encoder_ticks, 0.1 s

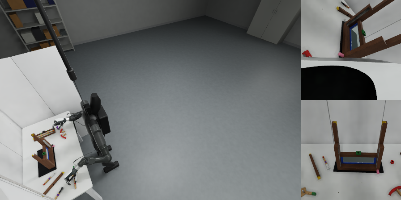R joints 8 -37 13 -23 -35 6 -18, 411 -233 160, 50 78 -37, 63 -4 77, 43, tips -61 121 175, -55 186 167, -41 122 106, -58 127 97, -85 124 93. L joints 3 40 -3 -23 99 -6 -45, 398 450 65, 15 66 -74, 99 -15 7, 37, tips -5 123 187, -6 181 181, 5 124 115, 24 130 113, 45 130 116. Camera -29 1224 1692, -37 -59 -72, -84 53 0
2134,1631,2201,1790,1655,2120,1847,43,-61,121,175,-55,186,167,-41,122,106,-58,127,97,-85,124,93,2077,2498,2012,1784,3174,1976,1538,37,-5,123,187,-6,181,181,5,124,115,24,130,113,45,130,116

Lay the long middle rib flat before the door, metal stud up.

2152,1633,2181,1784,1695,2123,1844,50,-61,121,175,-55,186,167,-41,122,106,-58,127,97,-85,124,93,2078,2516,1979,1821,3189,1992,1547,34,-5,123,187,-6,181,181,5,124,115,24,130,113,45,130,116
